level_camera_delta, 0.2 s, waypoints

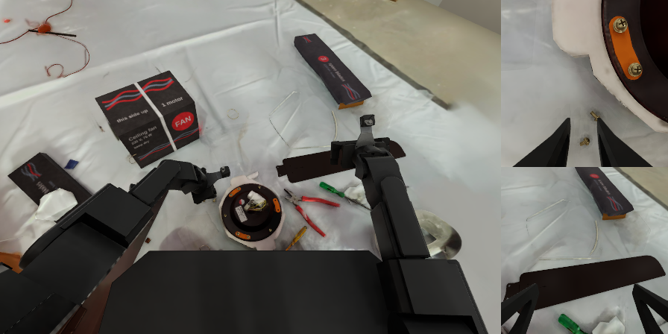R 300 524 382, 8 56 82, 99 -14 0, 99. L -123 708 307, 29 95 13, 36 2 -93, 28. Base. Camera 752, 1 87 50, 100 -1 0

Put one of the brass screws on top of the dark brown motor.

R499500500500500500499 L501506500500500500501
